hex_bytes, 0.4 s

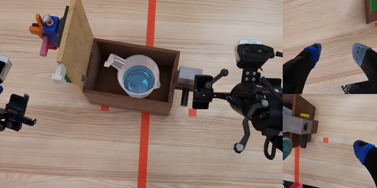R 160 648 178, -16 88 44, 98 17 1, 94. L -251 638 157, 13 87 47, 95 4 -32, 48. Camera 819, 0 97 24, 100 0 0

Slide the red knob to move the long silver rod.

80382C81F7DF8428D20008008008008008008007B8
